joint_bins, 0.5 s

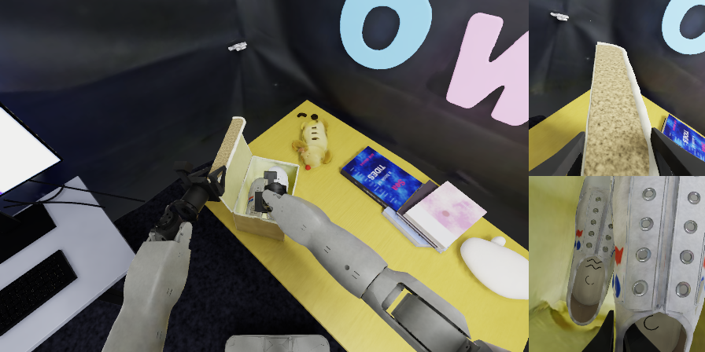R joints -21 -8 48 69 -74 -39 -50, 575 49 150, 35 10 -93, 2 -100 -10, 6. L joints -12 16 -4 -103 38 14 11, 579 199 369, 91 -38 -15, -29 -86 42, 51. Torso joints -38. Base. Camera 163 62 996, 53 0 -85, 0 -100 0

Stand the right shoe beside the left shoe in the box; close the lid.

125 151 117 90 121 151 114 0 128 128 128 128 128 128 128 31 128 128 128 128
